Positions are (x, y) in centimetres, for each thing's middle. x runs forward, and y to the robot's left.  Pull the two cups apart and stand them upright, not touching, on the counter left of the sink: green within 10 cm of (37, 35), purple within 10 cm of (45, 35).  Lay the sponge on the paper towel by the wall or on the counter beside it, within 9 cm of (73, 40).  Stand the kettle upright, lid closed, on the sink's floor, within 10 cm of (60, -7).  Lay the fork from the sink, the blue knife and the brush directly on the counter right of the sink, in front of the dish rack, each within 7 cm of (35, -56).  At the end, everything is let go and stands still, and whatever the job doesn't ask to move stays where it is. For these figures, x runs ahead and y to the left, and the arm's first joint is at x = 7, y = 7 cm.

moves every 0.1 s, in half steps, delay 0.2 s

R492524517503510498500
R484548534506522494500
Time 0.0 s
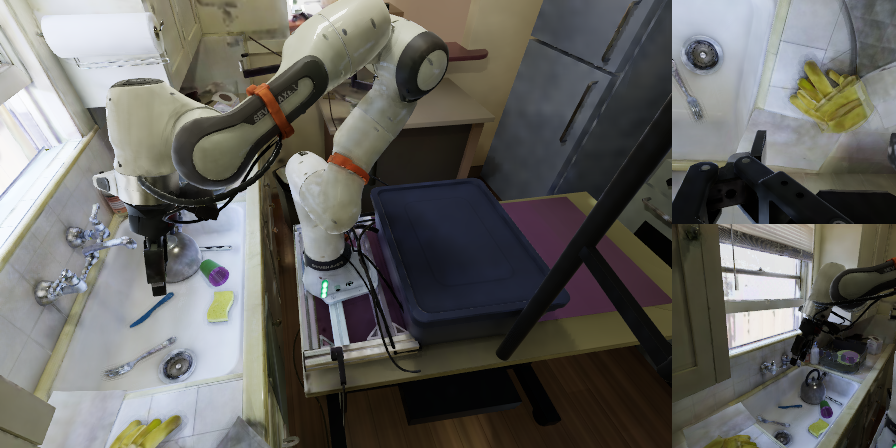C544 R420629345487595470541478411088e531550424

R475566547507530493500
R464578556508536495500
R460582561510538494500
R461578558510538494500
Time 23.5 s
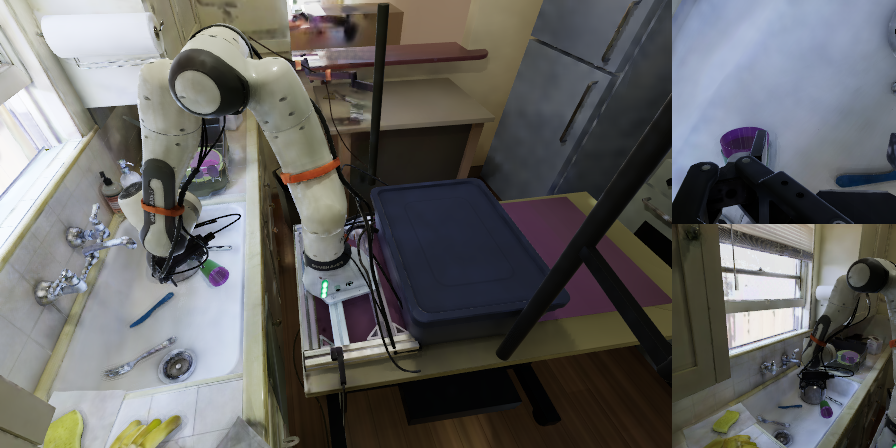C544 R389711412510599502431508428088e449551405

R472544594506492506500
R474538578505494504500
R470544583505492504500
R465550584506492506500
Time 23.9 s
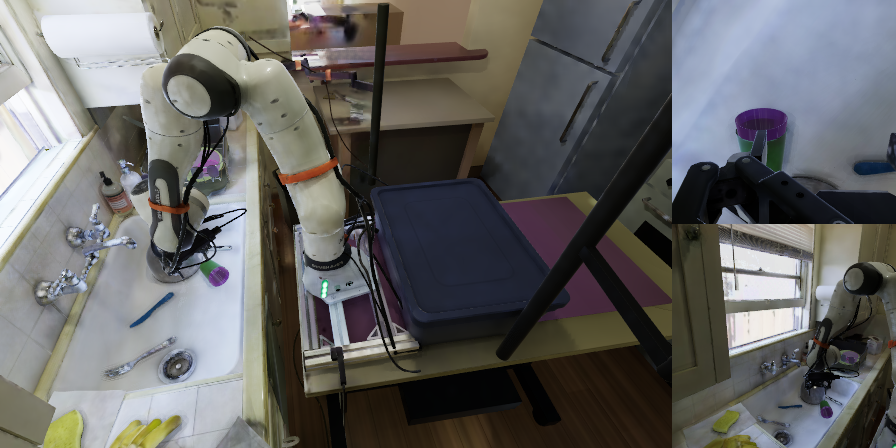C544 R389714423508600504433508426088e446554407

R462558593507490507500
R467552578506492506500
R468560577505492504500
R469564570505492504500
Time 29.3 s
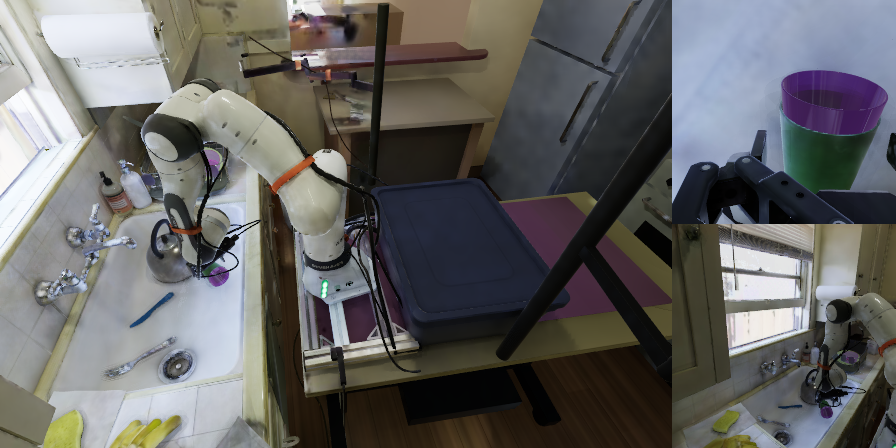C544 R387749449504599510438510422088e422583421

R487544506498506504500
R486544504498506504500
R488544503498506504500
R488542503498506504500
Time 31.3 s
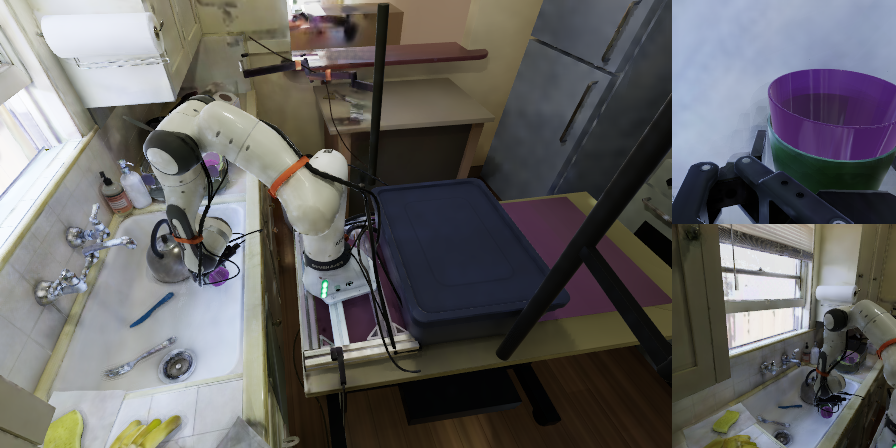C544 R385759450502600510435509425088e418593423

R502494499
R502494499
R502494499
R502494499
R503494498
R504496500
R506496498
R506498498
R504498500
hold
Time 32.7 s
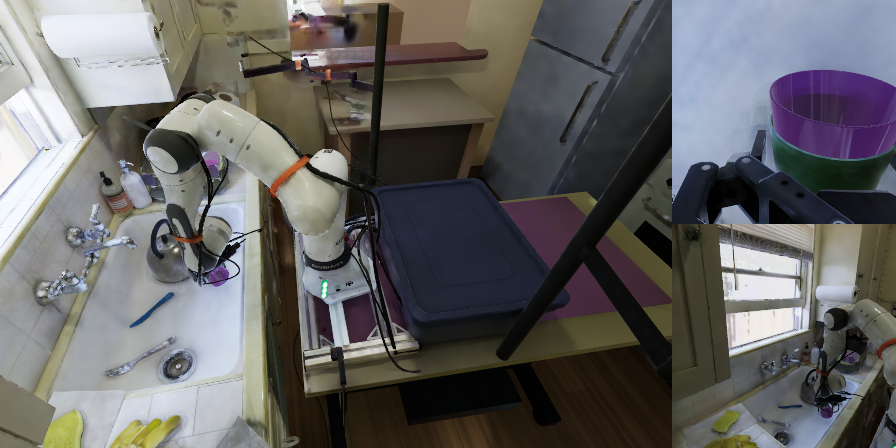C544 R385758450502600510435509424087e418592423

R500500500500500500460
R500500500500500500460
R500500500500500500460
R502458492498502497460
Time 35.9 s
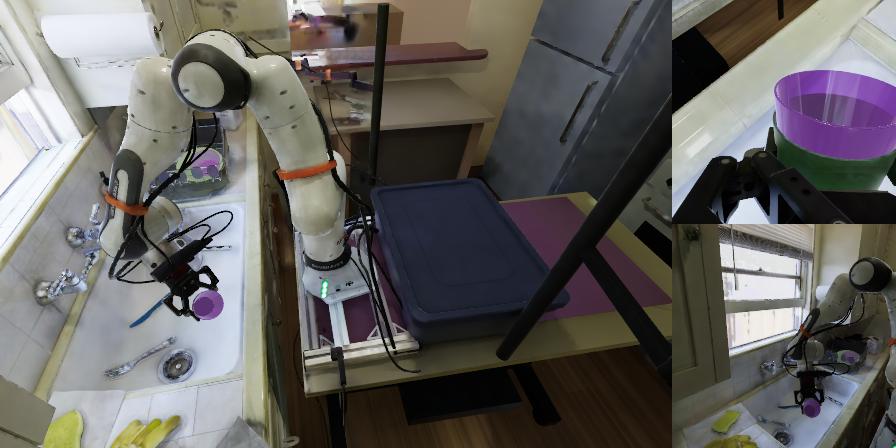C544 R418701374557574464444503417072e447552407

R508504431487498480490
R509502428486498478490
R513500423485498476490
R516496414484498475490
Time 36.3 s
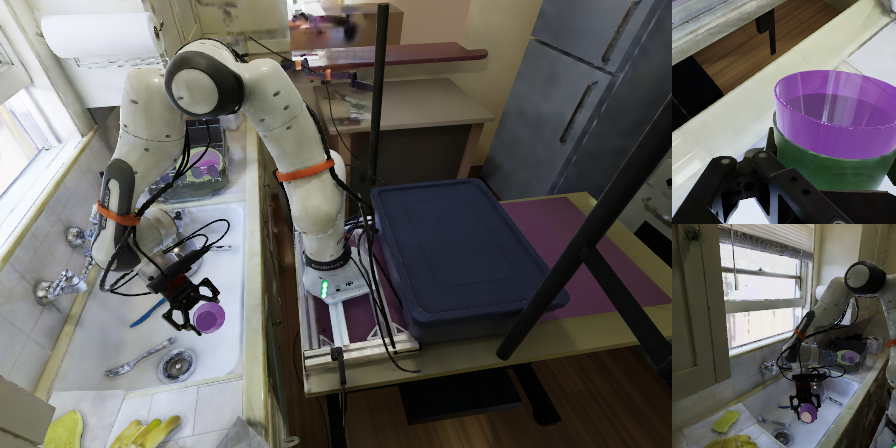C544 R422700363564565460446502416072e443555406

R508500431487498480490
R510500427488498477490
R513496423487498475490
R516492414485500472490
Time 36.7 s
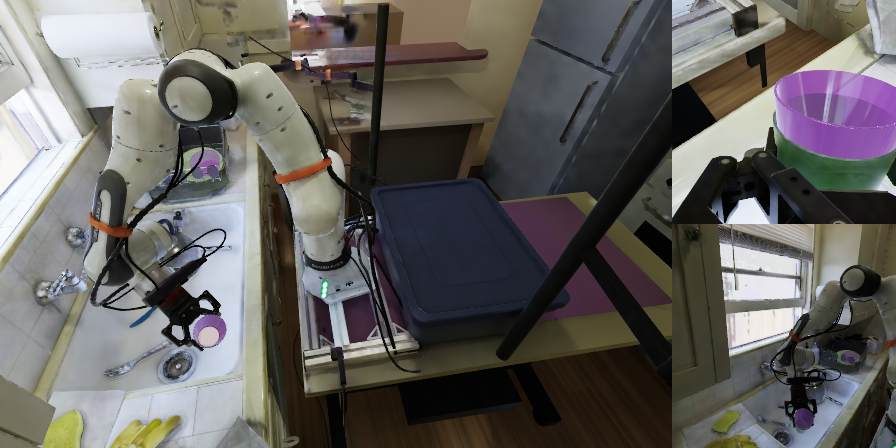C544 R427698352571556457448501415072e439559404

R510496430489500476490
R510498427489500476490
R513496423489500476490
R516492414489500471490
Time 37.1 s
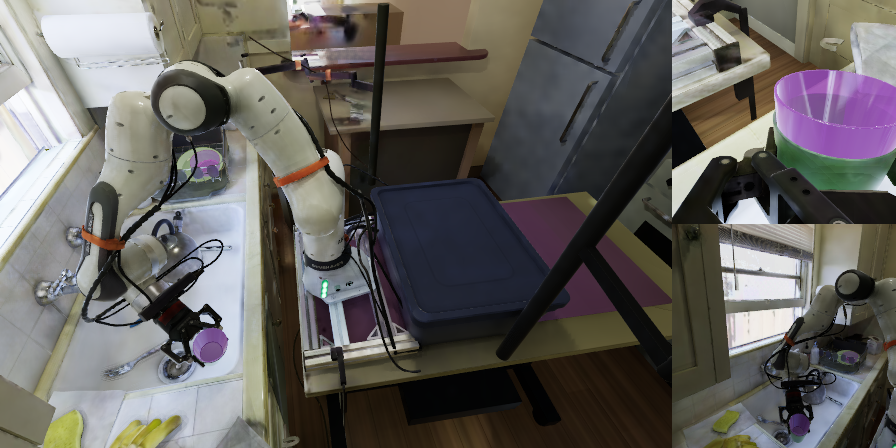C544 R432696341577545454449499414072e435563402

R510496427492500477490
R511504424491500475490
R513508420492500472490
R513510420492500472490
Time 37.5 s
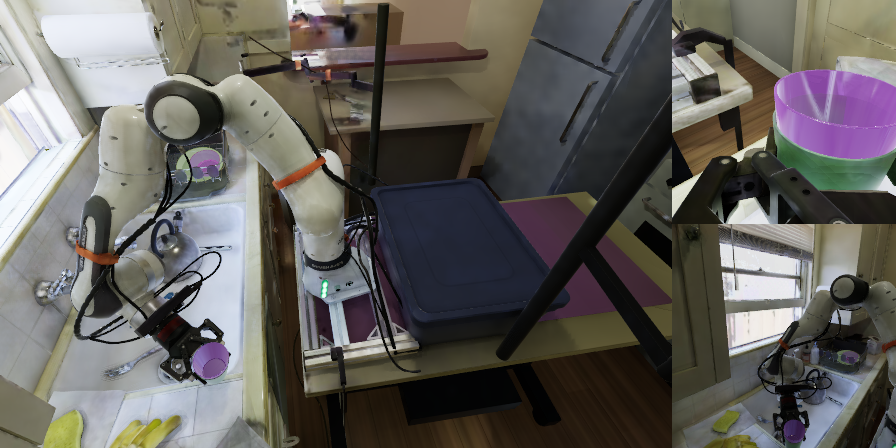C544 R436694330581534453450497413072e431568400

R510524427493500474490
R505532437495500477490
R500534448497502481490
R494528464499502484490
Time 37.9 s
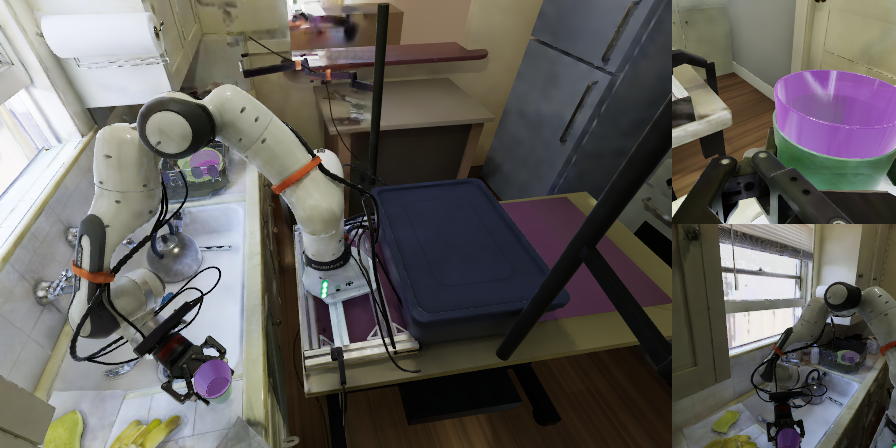C544 R441694320584524452451497413072e426574398

R489528476501502487490
R487528483502502489490
R486528485504502491490
R487528487504500491490
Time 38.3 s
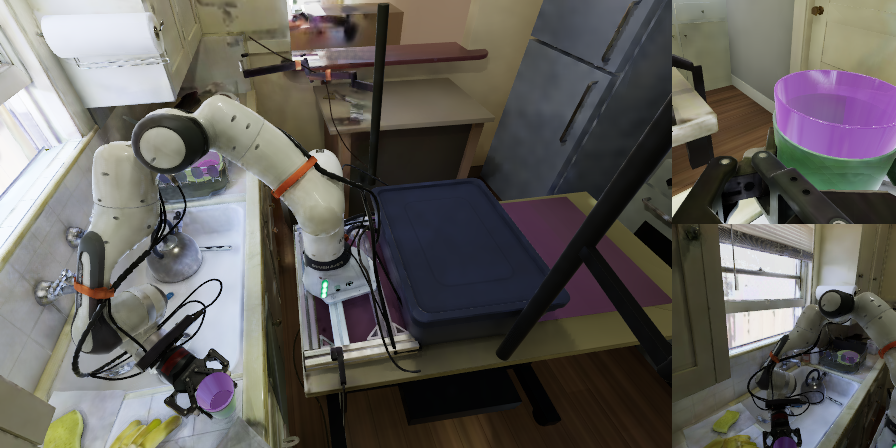C544 R443698315585519451451497413072e422581396

R488530489504500491490
R489530490505500492490
R490532492505500492490
R490528495505500492490
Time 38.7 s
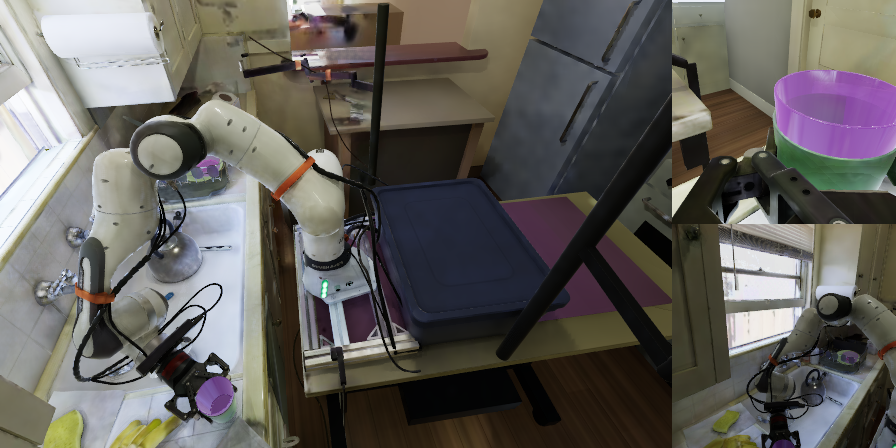C544 R442700314585517451450497413072e420584396

R489524498506500494490
R487520499504498495490
R488518500505498497490
R488516500505498497490
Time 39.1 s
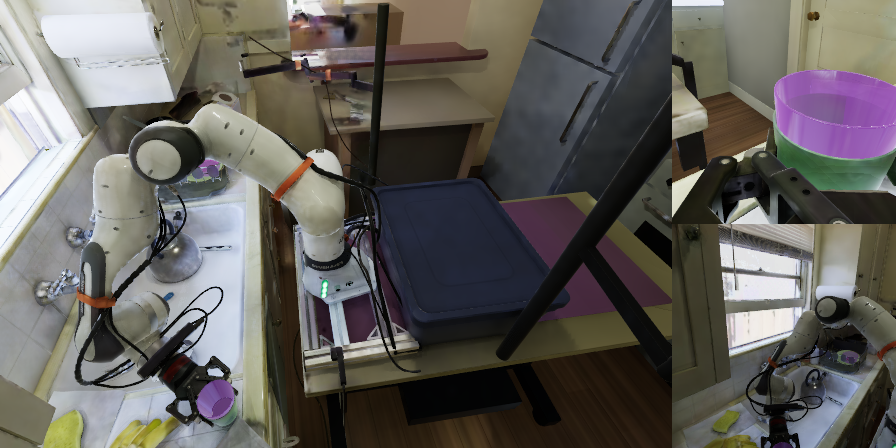C544 R443702313585516450450497413072e419587395

R489516502505498497490
R492514503506498494490
R495510503504498495490
R498508504
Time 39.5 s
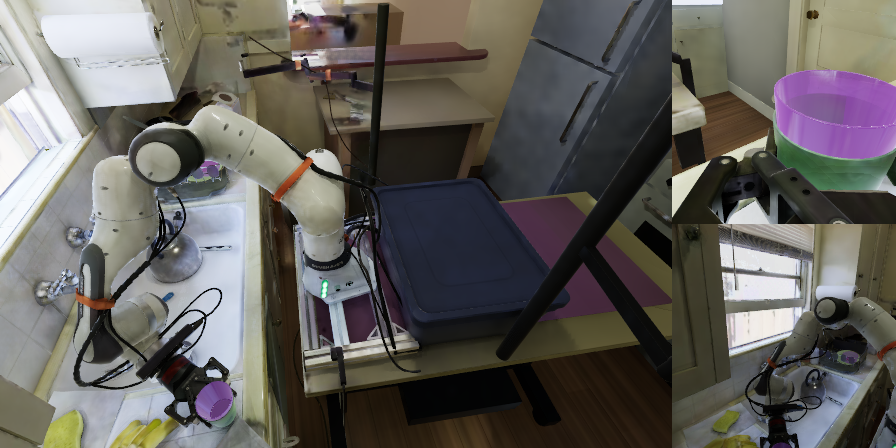C544 R442703313585516450450498414072e419588395

R499506503
R499508503
R499508503
R499508503
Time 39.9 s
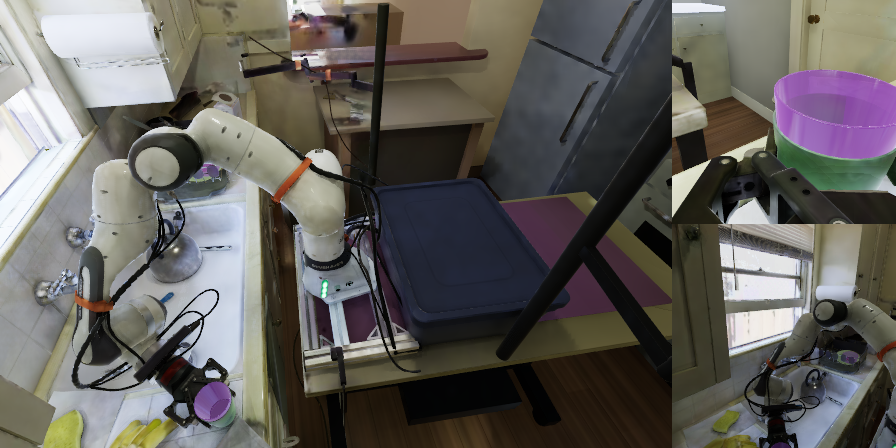C544 R441703313586514451450500413072e418590394

R499506503502500503516
R499506503502500503516
R499506503502500503516
R500504500501502502511
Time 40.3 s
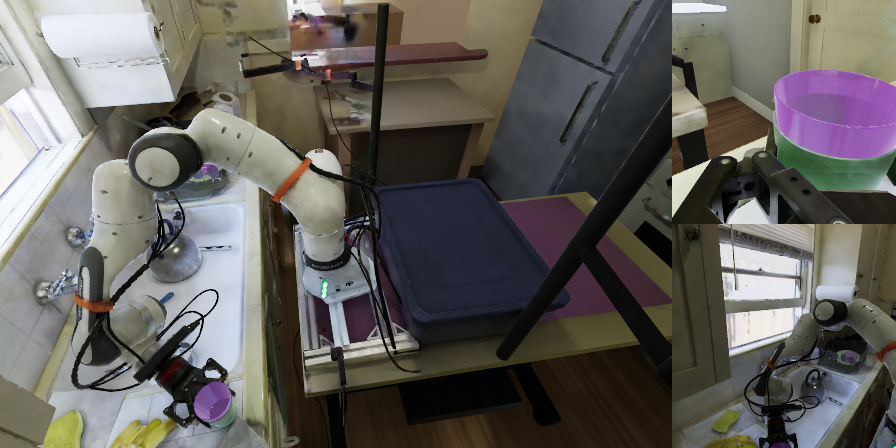C544 R441703313586514451451500413074e418590394

hold
hold
R501498497
R502496496
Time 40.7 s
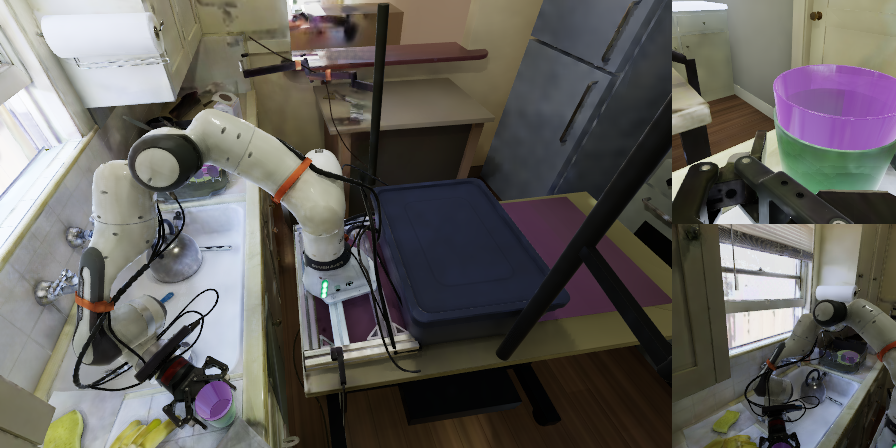C544 R441704314586515452451500413088e418590394

R502496496
R502496496
R502496496
R503496498
R502496499
R502496499
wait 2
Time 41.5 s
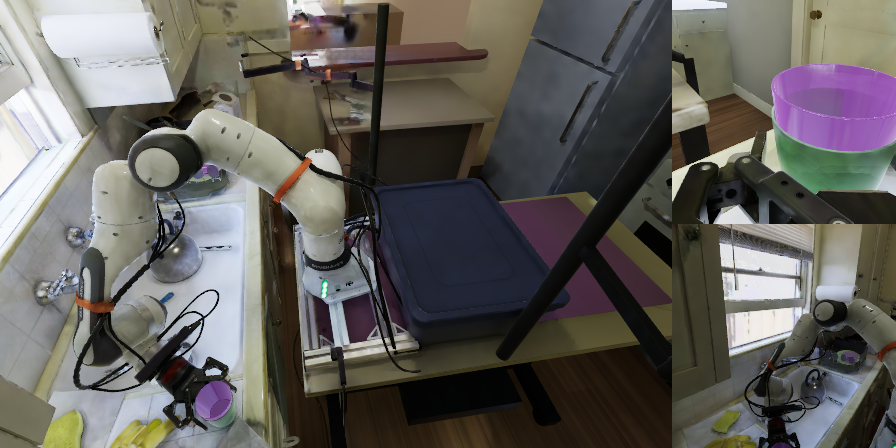C544 R441704313586515451451500413088e418590394

R498496501
R498496501
R498496501
R499498503
R499498503
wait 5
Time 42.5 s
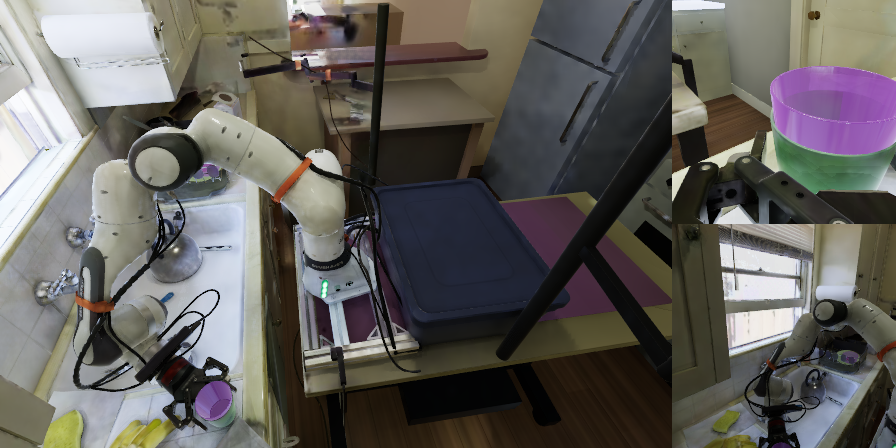C544 R441704313586515451450500413088e419589394

R498454501
R497410502
R497412502
R500430507
R503458508
R508478505504498495500
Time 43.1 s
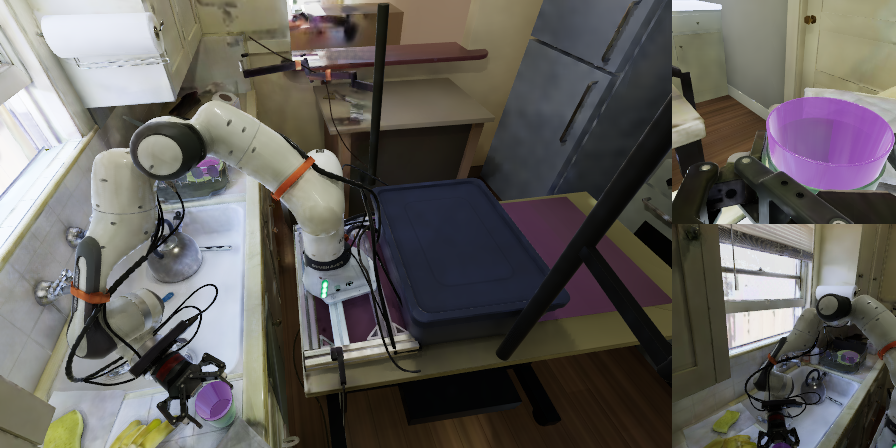C544 R440697312585516450449498414088e421584396

R508488502503498493500
R506490501502498492500
R502492499500498493500
R499494498
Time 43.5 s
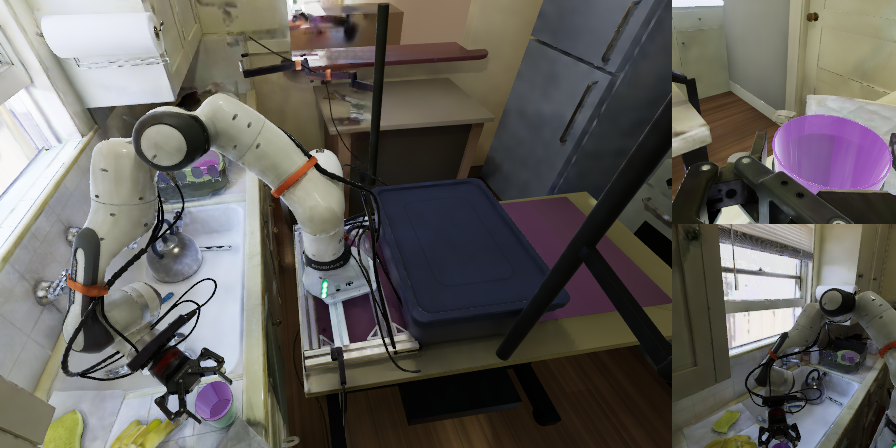C544 R441694313585517451450499413088e423580396

R496498498
R493500497
R493502497
R493504497
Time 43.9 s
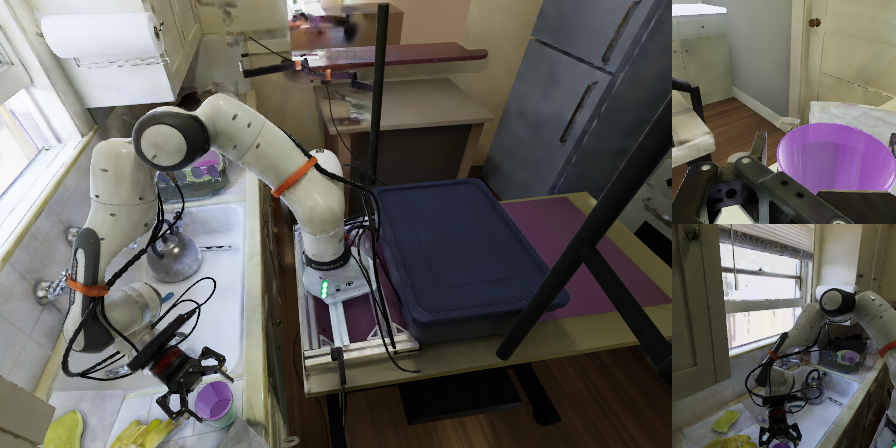C544 R442692314586515451451500413088e423580396

R497504499
R500506500
R500504500
R501504502
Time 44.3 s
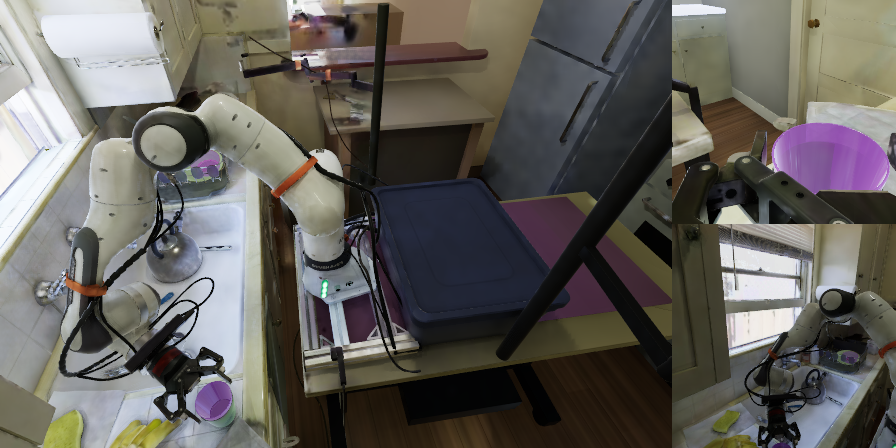C544 R441692313586515451450500413088e423580396

hold
hold
R499500503501500502460
R499498503501500502460
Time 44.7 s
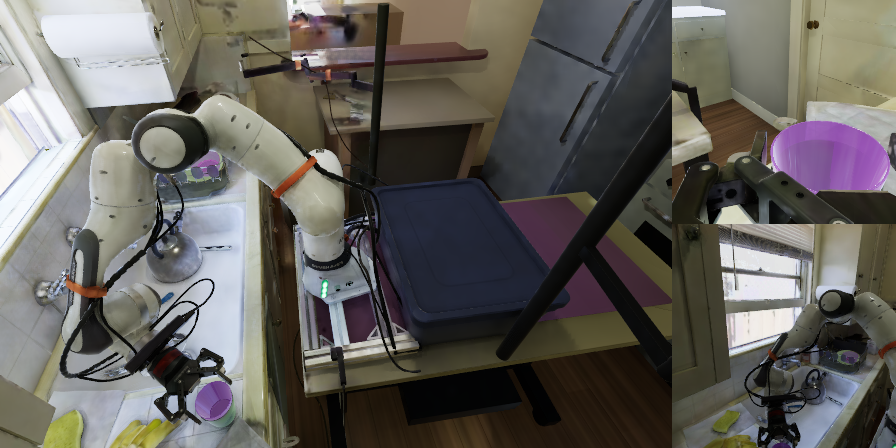C544 R441693313586514451450500413088e422581396

R499498503501500502460
R499498503501500502460
R499498503501500502460
R499498503501500502460
